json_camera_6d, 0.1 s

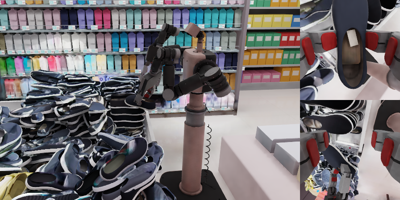R -8 -125 1933, -27 96 9, 94 25 22, 106. L -54 12 1761, -27 66 71, 63 -43 64, 25. Camera 1015, 0 -94 -34
{"right": {"position": [-0.008, -0.125, 1.933], "rotation": [-0.191, -0.142, 0.971, 0.943, 0.249, 0.221], "gripper": 0.106}, "left": {"position": [-0.054, 0.012, 1.761], "rotation": [-0.726, -0.620, 0.297, 0.632, -0.432, 0.644], "gripper": 0.025}}

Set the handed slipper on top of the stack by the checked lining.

{"right": {"position": [-0.008, -0.125, 1.933], "rotation": [-0.191, -0.142, 0.971, 0.943, 0.249, 0.222], "gripper": 0.106}, "left": {"position": [-0.049, 0.009, 1.771], "rotation": [-0.646, -0.665, 0.374, 0.715, -0.356, 0.602], "gripper": 0.002}}
